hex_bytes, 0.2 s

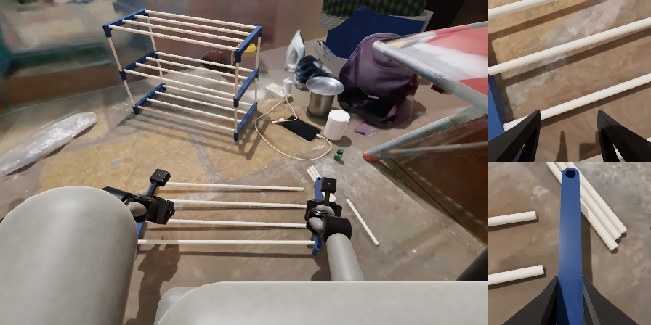R 258 692 462, 16 67 72, 98 1 -22, 19. L -242 641 413, 18 86 48, 94 -1 -33, 49. Base. Camera 747, 0 72 69, 100 -1 0

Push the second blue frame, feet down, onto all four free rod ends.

800800800800800800FFF7445B180A95377162D708800800800
